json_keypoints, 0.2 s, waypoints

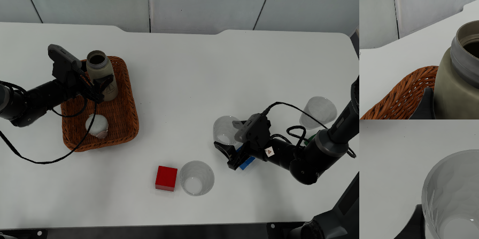R 271 -183 59, 57 60 -56, 73 -68 0, 78. L 434 163 115, 72 -61 -34, -64 -77 1, 66. Camera -18 3 701, 46 -8 -88, -3 -100 7
{"right": {"points": [203.1, -255.0, 125.7, 235.9, -149.2, 58.6, 307.0, -215.9, 59.0]}, "left": {"points": [347.4, 235.8, 155.8, 406.2, 130.2, 115.5, 461.2, 195.8, 114.8]}}

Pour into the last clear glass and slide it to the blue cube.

{"right": {"points": [203.0, -255.0, 125.6, 227.9, -141.5, 58.6, 315.1, -223.5, 59.0]}, "left": {"points": [347.1, 235.9, 154.9, 395.3, 117.4, 114.8, 472.0, 208.9, 114.4]}}
